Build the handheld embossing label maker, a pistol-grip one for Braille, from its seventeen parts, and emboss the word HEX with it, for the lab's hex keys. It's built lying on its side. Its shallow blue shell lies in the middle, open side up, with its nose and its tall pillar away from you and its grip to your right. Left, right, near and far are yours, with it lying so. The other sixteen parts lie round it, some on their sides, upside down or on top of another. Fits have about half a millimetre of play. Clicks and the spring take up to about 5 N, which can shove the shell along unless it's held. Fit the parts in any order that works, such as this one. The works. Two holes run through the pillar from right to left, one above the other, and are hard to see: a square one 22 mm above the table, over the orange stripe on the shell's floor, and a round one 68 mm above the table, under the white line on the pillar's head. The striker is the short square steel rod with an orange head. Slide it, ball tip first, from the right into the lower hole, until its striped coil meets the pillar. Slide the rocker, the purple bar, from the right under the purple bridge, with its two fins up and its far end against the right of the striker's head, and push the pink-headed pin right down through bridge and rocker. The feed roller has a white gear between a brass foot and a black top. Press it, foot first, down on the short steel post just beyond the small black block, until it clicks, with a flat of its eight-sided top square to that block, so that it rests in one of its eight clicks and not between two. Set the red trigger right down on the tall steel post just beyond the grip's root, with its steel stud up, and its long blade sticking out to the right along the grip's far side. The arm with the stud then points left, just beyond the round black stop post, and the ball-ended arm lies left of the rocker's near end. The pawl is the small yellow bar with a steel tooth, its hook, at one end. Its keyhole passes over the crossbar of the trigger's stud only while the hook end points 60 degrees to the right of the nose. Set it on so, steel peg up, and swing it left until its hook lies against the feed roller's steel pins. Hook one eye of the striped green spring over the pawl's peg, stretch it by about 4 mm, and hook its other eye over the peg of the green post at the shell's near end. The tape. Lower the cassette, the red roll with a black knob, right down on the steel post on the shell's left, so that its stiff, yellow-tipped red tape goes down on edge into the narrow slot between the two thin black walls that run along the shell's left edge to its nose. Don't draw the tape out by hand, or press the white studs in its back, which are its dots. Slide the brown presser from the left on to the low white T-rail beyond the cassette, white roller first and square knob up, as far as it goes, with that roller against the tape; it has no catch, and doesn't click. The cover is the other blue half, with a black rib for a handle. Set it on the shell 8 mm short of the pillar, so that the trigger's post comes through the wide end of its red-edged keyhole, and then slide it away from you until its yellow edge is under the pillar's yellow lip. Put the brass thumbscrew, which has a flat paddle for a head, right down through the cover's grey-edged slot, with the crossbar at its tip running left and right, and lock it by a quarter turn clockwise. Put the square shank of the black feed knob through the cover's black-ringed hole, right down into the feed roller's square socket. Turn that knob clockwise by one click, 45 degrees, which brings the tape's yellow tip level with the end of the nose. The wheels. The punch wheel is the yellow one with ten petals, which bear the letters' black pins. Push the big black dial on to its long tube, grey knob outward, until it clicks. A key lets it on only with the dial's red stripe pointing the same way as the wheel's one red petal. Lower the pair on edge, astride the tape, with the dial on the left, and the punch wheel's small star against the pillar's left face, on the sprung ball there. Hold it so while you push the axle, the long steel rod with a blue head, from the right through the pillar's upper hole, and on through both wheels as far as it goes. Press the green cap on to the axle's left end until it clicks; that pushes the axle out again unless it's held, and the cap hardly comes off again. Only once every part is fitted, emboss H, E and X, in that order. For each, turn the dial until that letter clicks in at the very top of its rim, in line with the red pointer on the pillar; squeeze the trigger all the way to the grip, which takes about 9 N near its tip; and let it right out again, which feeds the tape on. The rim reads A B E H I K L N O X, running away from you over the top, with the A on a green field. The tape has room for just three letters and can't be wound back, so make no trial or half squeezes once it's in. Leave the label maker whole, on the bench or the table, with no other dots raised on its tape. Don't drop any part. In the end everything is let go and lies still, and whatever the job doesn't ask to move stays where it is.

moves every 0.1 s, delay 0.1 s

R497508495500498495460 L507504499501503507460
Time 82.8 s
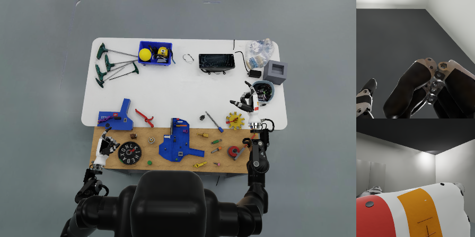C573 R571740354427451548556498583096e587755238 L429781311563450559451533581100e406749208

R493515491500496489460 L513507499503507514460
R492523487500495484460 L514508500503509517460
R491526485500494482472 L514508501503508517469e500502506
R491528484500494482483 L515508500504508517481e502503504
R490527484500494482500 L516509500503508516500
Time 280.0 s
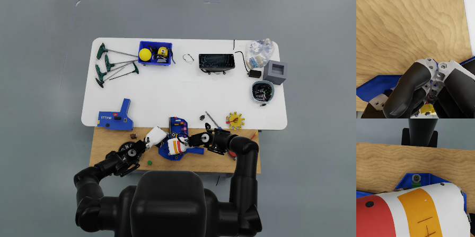C573 R504817294502593462400500495013e568717287 L488826314552584487551481584000e412750257

R502503500507500499493e510501497 L495507496
R503502499506500499493e511503497 L495507496
R502502500505502501493 L495507496
R502502499503501500493 L495507496
R503501499 L495507496
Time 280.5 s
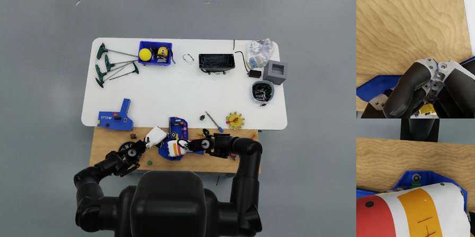C573 R504818295502596473400501495013e571718286 L488826314552584487551481584000e412750257

R503501500 L495507496
R503501500 L495507496
R503501500 L495507496
R502501500 L495507496
R502501500 L495507496
R503501500 L495507496
R503501500502500500493 L495507496
R502502500504500500493 L495507496
R502502500504500500493 L495507496
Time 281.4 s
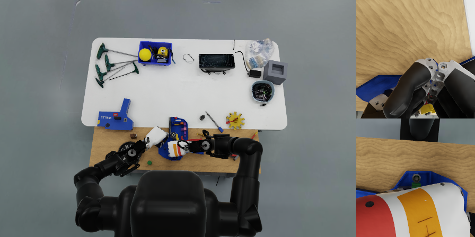C573 R504818294502597475400501495013e571718286 L488826314552584487551481584000e412750257

R502502500504500500493 L495507496
R502502499 L495507496
R502501498 L495507496
R502501498 L495507496
R502501498e505503498 L495507496
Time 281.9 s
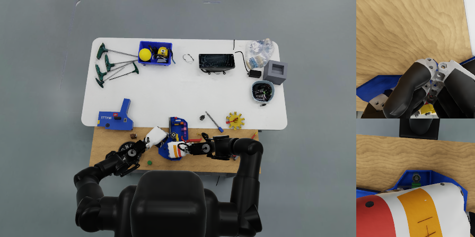C573 R504819294501598480400500495013e572718286 L488826314552584487551481584000e412750257

R502501499e505503498 L495507496
R502501499 L495507496
R502501499 L495507496
R502501499 L495507496
R502501499 L495507496
R502501499 L495507496
R501501500 L495507496
R501501502 L495507496
R501501501 L495507496
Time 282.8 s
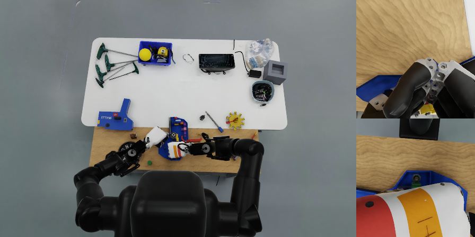C573 R504819294501598480400500495013e573718285 L488826314552584487551481584000e412750257

L495507496
L495507496
L495507496
L495507496
L495507496
L495507496
L495507496
R501501500500501499520 L495507496
R501501500500501499520 L495507496
R501501500500500499513 L495507496
R501500503500500500505 L495507496
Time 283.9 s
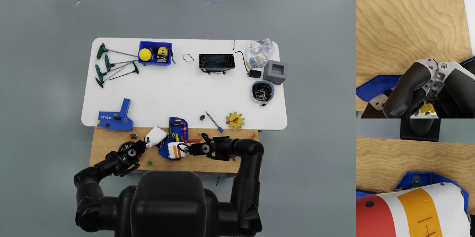C573 R505819294502598479400501495020e573718285 L488826314552584487551481584000e412750257

R500500504 L495507496
R500499503 L495507496
R500490501 L495507496
R500480501 L495507496
R511476504499505502513 L495507496
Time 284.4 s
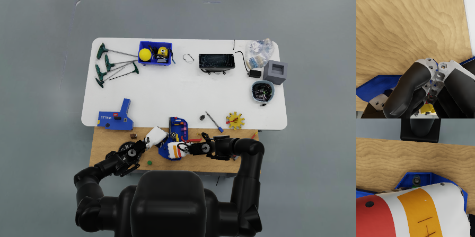C573 R505817294502598478400501495020e574717285 L488826314552584487551481584000e412750257

R522477505498510503513 L495507496
R533485506497516503509 L495507496
R536491505496518504500 L495507496
R539495503494519504500 L495507496
R539496503494519504500 L495507496
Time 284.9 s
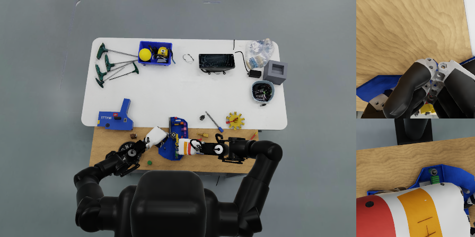C573 R517808295491596474402495517031e587710281 L488826314552584487551481584000e412750257

R539497503495519504500 L495507496
R539497502495519503500 L495507496
R539497502495519503500 L495507496
R538496503495519504500e528498471 L495507496
R539496503495519504500e527499469 L495507496
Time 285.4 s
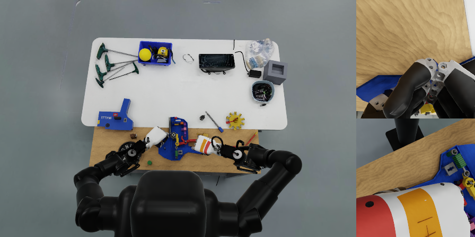C573 R537806296473592471415491552031e602707269 L488826314552584487551481584000e412750257

R539497502495519504500 L495507496
R539497502495519504500 L495507496
R538496502495519504500 L495507496
R539496503495518504500 L495507496
R539496502495518504500e515496472 L495507496
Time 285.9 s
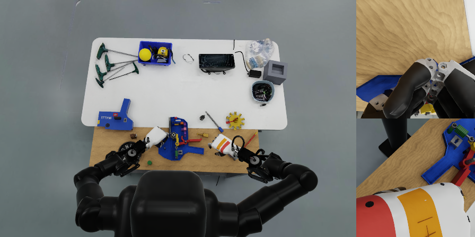C573 R553804297458587474436492576031e611705258 L488826314552584487551481584000e412750257

R539496503496519503500e514497472 L495507496
R540497501495519503500 L495507496
R539497501495518504500 L495507496
R538496502495518504500 L495507496
R524497501497511502500 L495507496
